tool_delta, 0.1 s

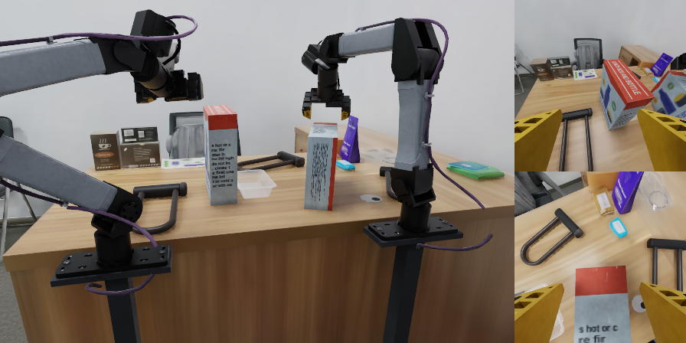R 226 139 1071, 13 82 55, 97 0 -23, 93. L -200 52 803, 4 32 95, 100 -6 -2, 92. Camera 372, 0 30 96, 100 0 0

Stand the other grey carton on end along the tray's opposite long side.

R489499518501500500500 L502499499499500500501
